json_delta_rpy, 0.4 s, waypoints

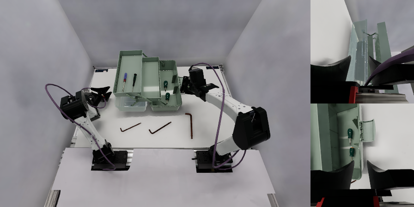R 393 -151 161, 73 17 -66, 1 -97 -25, 41. L 441 371 97, 95 -32 -7, 3 -13 99, 59. Camera -119 23 854, 51 2 -86, 0 -100 -2

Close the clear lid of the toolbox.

{"right": {"position": {"x": 0.1, "y": 1.0, "z": 2.1}, "rotation": {"roll": 0.3, "pitch": -0.6, "yaw": 0.2}, "grip": 0.52}, "left": {"position": {"x": 21.9, "y": -3.9, "z": 12.4}, "rotation": {"roll": -2.8, "pitch": -2.2, "yaw": 2.9}}}
